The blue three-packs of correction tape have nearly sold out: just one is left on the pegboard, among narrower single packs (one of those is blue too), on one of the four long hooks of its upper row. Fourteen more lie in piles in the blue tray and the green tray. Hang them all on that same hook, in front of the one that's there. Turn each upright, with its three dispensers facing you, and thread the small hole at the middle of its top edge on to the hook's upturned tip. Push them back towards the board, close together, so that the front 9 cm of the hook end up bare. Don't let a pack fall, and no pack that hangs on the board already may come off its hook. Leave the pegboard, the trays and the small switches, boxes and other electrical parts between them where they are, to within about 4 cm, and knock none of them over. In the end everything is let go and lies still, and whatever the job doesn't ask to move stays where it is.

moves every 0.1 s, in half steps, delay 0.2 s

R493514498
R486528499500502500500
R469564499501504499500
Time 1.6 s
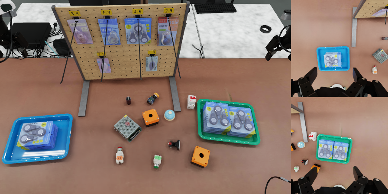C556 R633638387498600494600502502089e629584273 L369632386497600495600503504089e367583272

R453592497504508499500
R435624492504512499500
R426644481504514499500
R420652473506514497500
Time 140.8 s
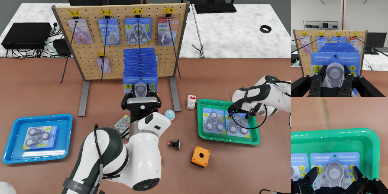C556 R636748379501600499599499484089e617598301 L494639358496516599600499504047e424633203

R497494497
R497494497
R497494497
R497496494
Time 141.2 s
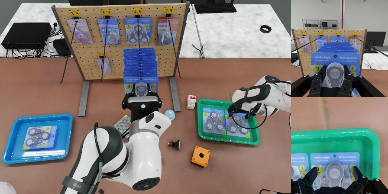C556 R636748379501600499599499484089e617598301 L494639358496517598600500504047e423631204

R499498493
R499500493
R499500493
R499500496
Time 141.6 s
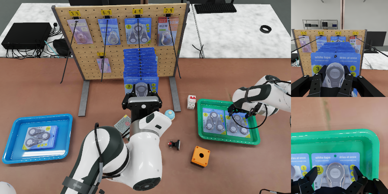C556 R636747379500600500599500484089e618598301 L495639358496517598600500504047e423631204

hold
hold
hold
hold
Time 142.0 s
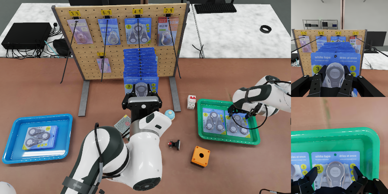C556 R636747379500600500599500484089e618598300 L494639358496517598600500504047e423631204

R501500499500500500460 L501504504
R500500500500500500460 L501508510
R500500500500500500460 L500508524508498500490
R500500500500500500460 L500506538514498501490
R500500500500500500460 L501500548521500499490
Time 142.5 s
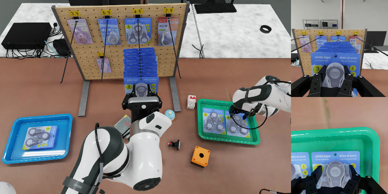C556 R636747378500600500599500484071e618598300 L495639358496518598600500504047e423631204

R500500500500500500460 L505496553528500498490
R501500501500500500460 L503494541527500497490
R500500500500500500460 L500492527521500497490
R500484500500500500460 L501492516516500496518
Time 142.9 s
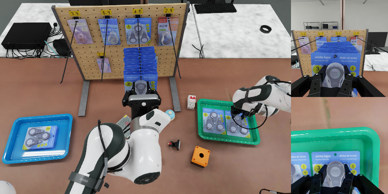C556 R636747378500600500599500484047e618597300 L494641363495514599600501505047e427635206

R500468500 L502492509512502495518
R501440499 L503494492509502495518
R503416497 L502494476509502495514
R506400495 L498500448503504494500
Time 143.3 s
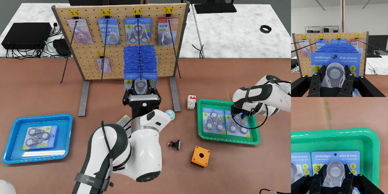C556 R635747379499600500599501484047e618597300 L494641365494509599600502506051e429640207

R503392492 L491506422499504496500
R491398487501502499490 L455524419477508499500
R482406484504502496490 L422538427457510504500
R445416472514502495490 L396556440437514509507
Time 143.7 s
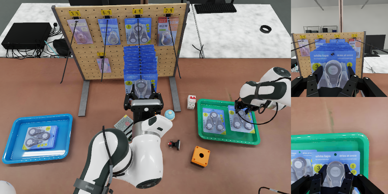C556 R636734380499600500599501486047e622592292 L496641361496509600600503504065e428640204

R411422462523500495490 L386578453420518511507
R377420452533500497490 L389600456409522510510
R355414446540498499490 L397614453405524512500
R345410441544498500490 L406622448403526513506
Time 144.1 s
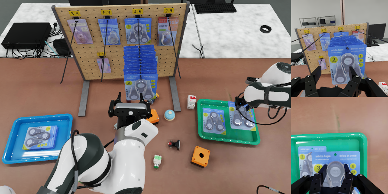C556 R628720378501600507599500487047e627585277 L482642350498528596600508499072e410623198

R345406441545496502490 L415622443406526513500
R350404443545496502490 L421616437410526512506
R356406447545498502490 L423608435412526510500
R363408452547498501490 L423600437420526511507
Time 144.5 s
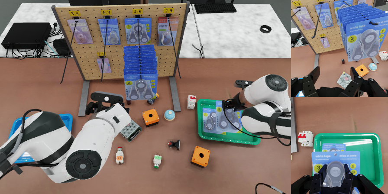C556 R604707370502596528599501490047e633582257 L465652346502565576598514486078e386597208

R363408455547498501490 L420592443427526510500
R363410457545498499490 L416590450436530510506
R362408459544498500490 L411588457443532509500
R360404460545498502490 L404592466451536509500
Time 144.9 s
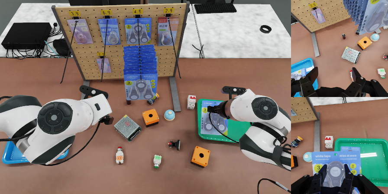C556 R584695362501588547600503493047e633582242 L452663340502588548595513472085e372588220

R359402464545498502490 L401594472457538507500
R356396467547498501490 L395600480464542506500
R353390470547498501490 L390602487469546504500
R346388471548498502490 L384606495476550503500
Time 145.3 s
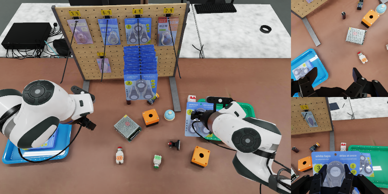C556 R559682353500574567600503498047e627585228 L431676337500597522586512450088e366585226

R343384471548498502490 L381608504483552502500
R339384469548496505490 L376610516490554501500
R334382468548496505490 L369612523493556504500
R330380466546494506490 L364614527493558504500
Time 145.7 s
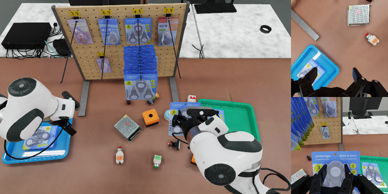C556 R538670346500557582600500500047e620589219 L411690338500600510570507429088e362584229

R327378463548494508490 L360614531493558504500
R333382469544492509490 L360614534491556505500
R340384473542492510490e430516510 L358614535490556507500
R368398499532494511490e436512519 L370608533491552508500
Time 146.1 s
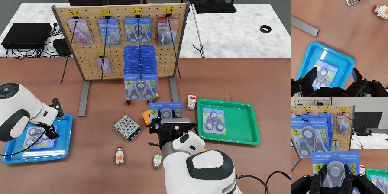C556 R516657340499536593600496502047e611592216 L389705342500600506545505411088e361583237

R394410521525494512490 L381604530491548508500
R423424546515494513490 L413596526493536507500
R442432564511496515490 L440588523494526505500
R455442558506494516490 L468572518496516504500
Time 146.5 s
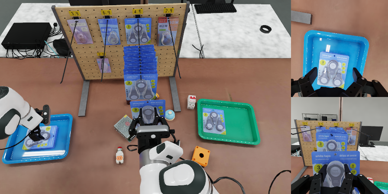C556 R501649338498522597600494503047e602595216 L371718345499600502522502403088e362581250

R456448543504492516490 L485560514497510503500
R458454522502492517490 L494538511
R459456505502492517490 L497522508
R458458495502492517490 L498512507
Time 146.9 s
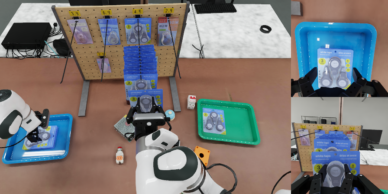C556 R499646348500518598600493502047e595596220 L363729347496600499512499401088e363581264

R459456494501492516490 L500508506
R461456496501492516490 L500508506
R462454497501492516490 L500508503
R469462499499494514490 L500508500
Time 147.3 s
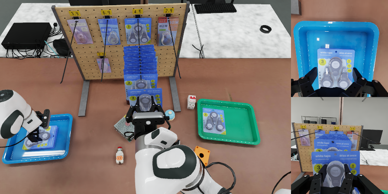C556 R498645349499518598600494502047e594596220 L363731348496600499511499401088e364582266

R482478501498496510490 L500506500
R493492504497496506490
hold
R501506501
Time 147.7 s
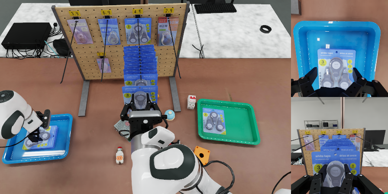C556 R494640348496516599600499505047e594596221 L363732348496600499510500401088e364582267

R503506497
R503504494
R502502493
R503502494
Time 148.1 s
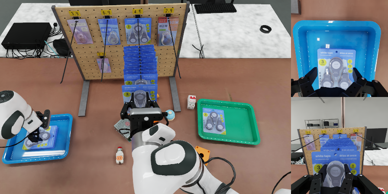C556 R494640349494518598600501506047e595595223 L362732348496600499510500401088e364582268

R503502494
R504502496
R504500499
R506498500
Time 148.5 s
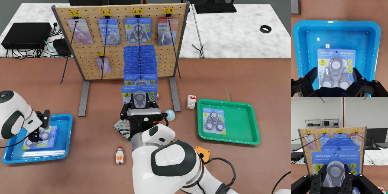C556 R494640349494518598600501506047e595595223 L362732348496600499510500401088e364582268

R504496502
R503496500
R503496500
R501496499
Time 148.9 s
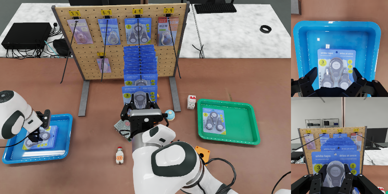C556 R494641348494518598600500506047e595594223 L363732348496600499510500401088e364582268

R502494511 L499510499
R503490524 L499522499500502500500
R503490533 L497542497500504500500
R501490540 L497562497
R496494539 L497570494
R490494536 L496572493
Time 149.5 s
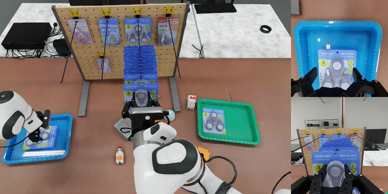C556 R495640350495517598600500505047e595594223 L363732349497600500510500400088e364582269

R486498532 L499552493
R482500530 L499534496
R484502521 L499516499
R488502516 L499506501
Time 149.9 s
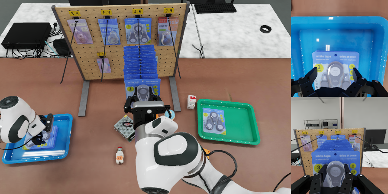C556 R497640355496517598600499505047e594594224 L362742348497600500509500400088e366584278

R489500515 L499504501
R489500515 L499504501
R491500514 L499504501
R491500514 L499504501
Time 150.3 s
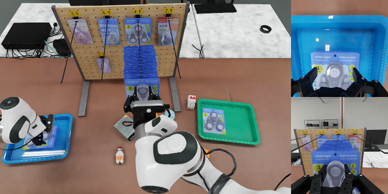C556 R496640356495517598600499505047e593595225 L362743348496600499509500400088e366585280

R491500514 L500504500
R491500514
R492500512
R494498505
R496498496
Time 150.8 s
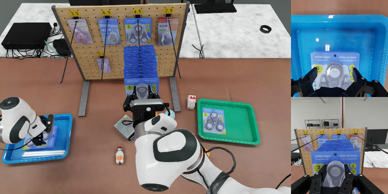C556 R496640357494517598600500506047e593595226 L362743348496600499509500400088e366585280

R496498493
R498498491
R499498493
R500498494
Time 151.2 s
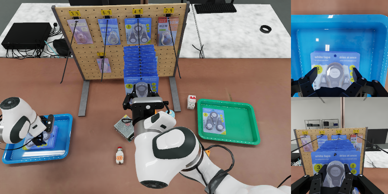C556 R495640358494517598600500506047e592595226 L362743348496600499509500400088e366585280

R500500494
R502500496
R503500497
R504500499
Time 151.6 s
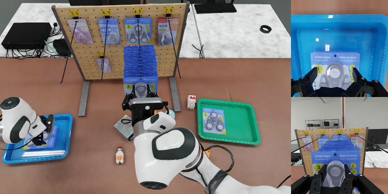C556 R495640358494517598600500506047e592595226 L362743348496600499509500400088e366585280

R504502499
R504502502
R504502502
R502506509 L500500500500502500460
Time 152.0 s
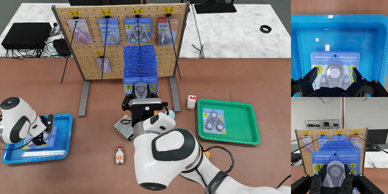C556 R495640357494517598600500506047e592595226 L362743348496600499509500400088e366585280

R499510514 L500500500500502500460
R499512528506502500490 L500500500500502500460
R497512541511502500490 L500500500500502500460
R494510549518500499490 L500500500500500500460
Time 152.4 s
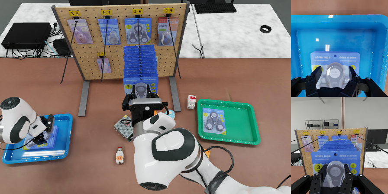C556 R495640358494517598600500506047e591595226 L362743348496600499509500400063e366585280

R491502555524500500490 L500500500500500500460
R494498544521500497490 L500500500500500500460
R496498531516500496490 L500500500500500500460
R495498518513498496519 L500484500
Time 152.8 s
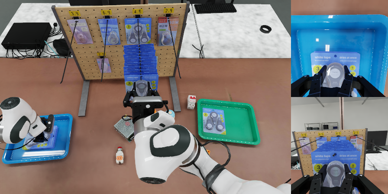C556 R495641362495513599600501505047e588596228 L362743348496600499508500400047e366585280

R497498514509498498519 L500468500
R497500500506498497519 L503432500
R496502484506498497512 L503396497
R505510458503498497500 L520366492503494500490
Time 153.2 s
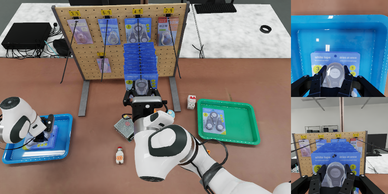C556 R495641365495508600600501505059e585599226 L362743349496600499508500400047e366585279

R514516433500500497500 L533352489504486499490
R557546434485502498508 L573358479507466499490
R596574445470506500508 L607370475509448498490
R630602462455508501515 L634384469510436496490
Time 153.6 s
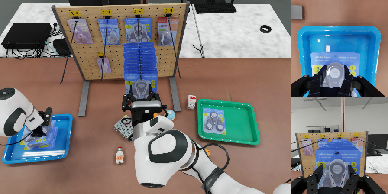C556 R495642359494508600600500506066e588598224 L367728351498600500511500401047e365582266

R643624472443506500508 L650394465510430493490
R642640480435504500514 L654400464510428491490
R638648487432504500508 L651400467510428491490
R632648498432502500508 L646398469513432488490
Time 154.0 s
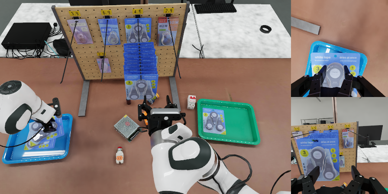C556 R512651354498522597600503502081e599594220 L387712349499600505540505408047e366581249

R624642505433502501500 L641396473516434488490
R620634518436500502500 L638396473522438485490e491516422
R615628527438500503500 L636396473526442484490e491518422
R612626536439500505500 L634396472532448482490
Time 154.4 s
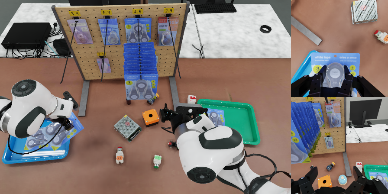C556 R532668355501547588600503498089e610588224 L408700347502599512565507424047e367582240

R609624541439500505500 L633396473538452479490
R606624544440500506500 L628396474545458478490
R601622545442500507500 L624398475550462478490
R598618548443500509500 L614398479556464478490
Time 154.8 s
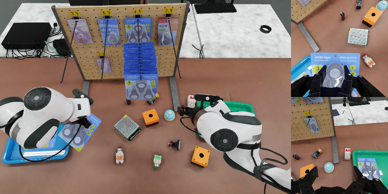C556 R555687362504573568600502493089e617583239 L434685344506595530584511447047e369584230

R597616549444500508500 L605396487563466480490
R597610555447500508500 L599394493569466483490
R595606562447500508500 L596390496571468483490
R596604566449502506500 L596388498574466483490
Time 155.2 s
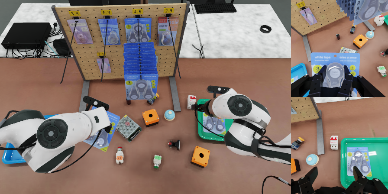C556 R575704369503590543599501490089e622582257 L456673339512583554592511463047e374589218

R596602569449502506500 L596382498576466482490
R585596569454502507500 L598378500577464481490
R578590567460502507500 L599374498579464482490
R554582556471500507500 L593376501577464483490
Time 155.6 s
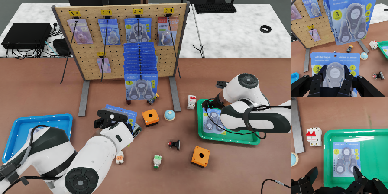C556 R593720375503599517599499487089e622585275 L475662336511562577597510479047e388602203

R532576544480500508500 L588378504574464483490
R507560529488500508500 L564392523563468486490
R495544518494500508500 L547404539551474488490
R488522514498498507500 L520422557539482492490
